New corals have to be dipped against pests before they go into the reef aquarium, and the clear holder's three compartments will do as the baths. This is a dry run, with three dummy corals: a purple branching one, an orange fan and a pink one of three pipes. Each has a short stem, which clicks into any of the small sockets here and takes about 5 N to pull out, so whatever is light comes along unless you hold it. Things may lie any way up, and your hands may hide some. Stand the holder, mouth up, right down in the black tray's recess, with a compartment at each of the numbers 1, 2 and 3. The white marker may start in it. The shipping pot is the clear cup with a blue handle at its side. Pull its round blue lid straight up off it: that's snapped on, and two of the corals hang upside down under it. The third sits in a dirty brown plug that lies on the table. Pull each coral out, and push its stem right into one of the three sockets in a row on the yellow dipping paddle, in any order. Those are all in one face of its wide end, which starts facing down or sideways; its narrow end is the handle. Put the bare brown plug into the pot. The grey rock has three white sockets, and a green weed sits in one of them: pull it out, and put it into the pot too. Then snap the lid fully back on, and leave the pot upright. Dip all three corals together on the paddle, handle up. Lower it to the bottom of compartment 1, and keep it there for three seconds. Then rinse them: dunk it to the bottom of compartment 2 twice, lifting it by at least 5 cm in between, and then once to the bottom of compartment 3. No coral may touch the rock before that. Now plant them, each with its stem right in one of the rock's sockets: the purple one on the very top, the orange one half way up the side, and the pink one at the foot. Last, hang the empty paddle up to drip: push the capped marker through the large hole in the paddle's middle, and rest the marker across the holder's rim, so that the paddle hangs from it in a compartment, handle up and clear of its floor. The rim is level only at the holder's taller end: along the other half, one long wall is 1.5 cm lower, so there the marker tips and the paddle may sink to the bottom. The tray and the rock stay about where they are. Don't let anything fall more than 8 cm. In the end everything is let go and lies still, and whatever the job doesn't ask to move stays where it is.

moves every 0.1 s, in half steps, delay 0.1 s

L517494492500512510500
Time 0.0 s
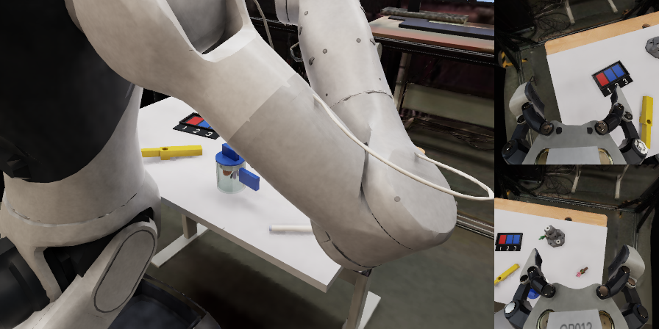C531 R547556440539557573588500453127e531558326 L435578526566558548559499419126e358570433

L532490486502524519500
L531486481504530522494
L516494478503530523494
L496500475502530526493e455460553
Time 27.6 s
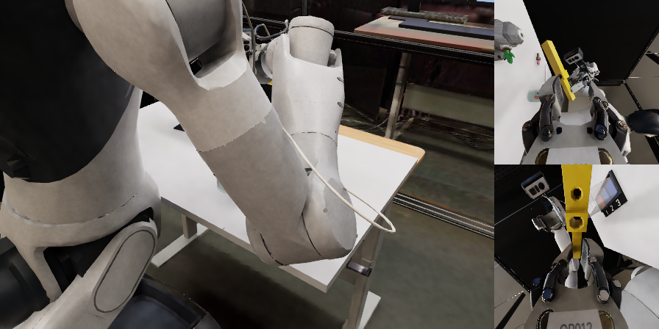C531 R495567466456541580482583448014e517573343 L501560485575500434501400500048e392540482

R503576488435516494490e599408540
R485576491439516489490e559438563
R461570495448512485490e528464579
R444560503458508485490e512474587
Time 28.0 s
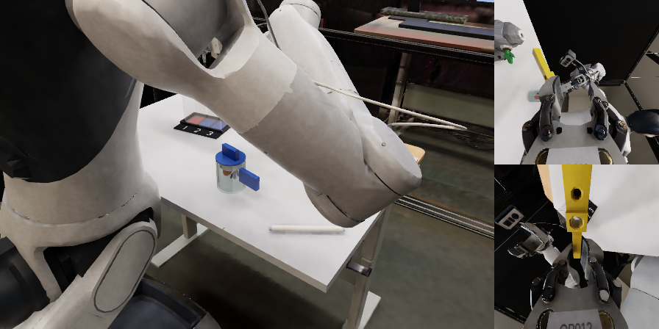C531 R494579464465568565476560424014e532560349 L501560485575500434501400500048e392540482

R455536504474504490490
R461532505478504491490 Le498488507
R453538508474506490490 Le499488508
R450534508478504491490e501466570 L499506498
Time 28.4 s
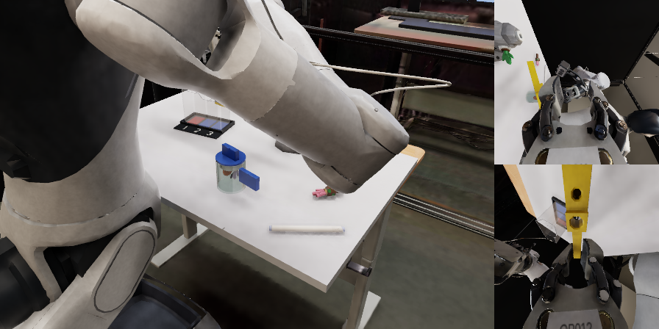C531 R484588465474583550477545414014e532557363 L501560485575500434500400501048e392539482

R453534508477504490490e502458572
R458542507473506485490
R453534508479504489490
R454536505478504491490e474468571
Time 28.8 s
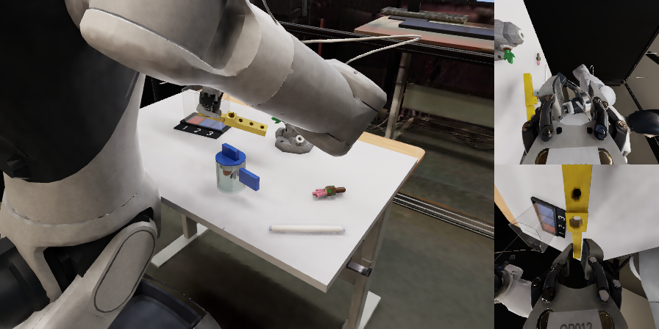C531 R474595466482592536476531408014e529552379 L501560485575501434501400500048e392539483

R451542505474508490490e467458581
R460536508477506487490
R458536507476504488490
R453542508473506488490e439470572
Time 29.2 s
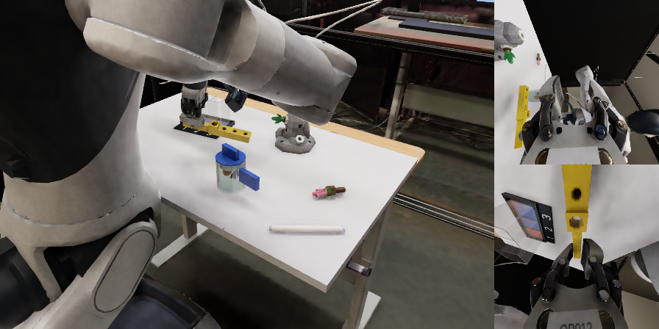C531 R465603466490597520475517405014e522547393 L501560485575500434501400500048e392538483

R455536507478506491490e448462563 Le499490506
R476534508484506489490 Le499488506
R482536506485506491490
R477534503486504495490
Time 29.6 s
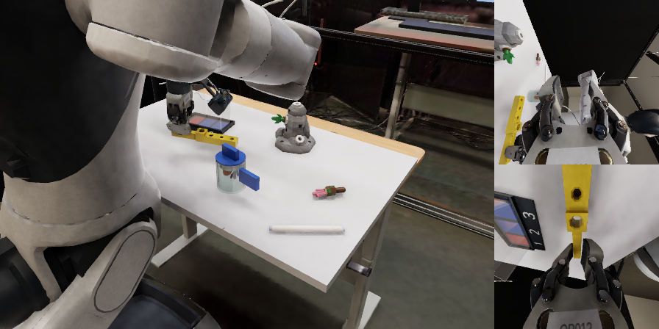C531 R457610467497600506472505404014e511542403 L501560484575500434501400500048e392537483

R481528502489504496490e469472529
R490518500493502498490e486462524
R506514505
R508516504
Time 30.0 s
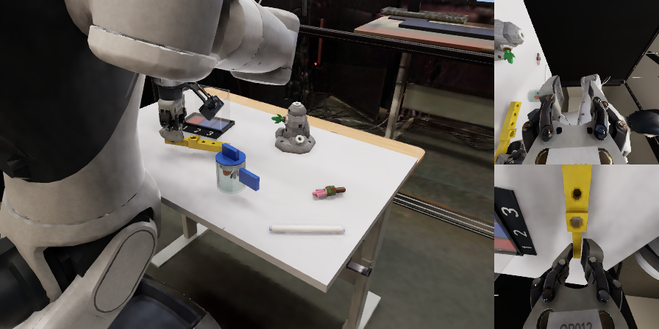C531 R453614467499600500471500404014e505539408 L501560485575501434501400500048e392537484

R501516502
R500516500e498486507
R499516498e498484507
R507514502
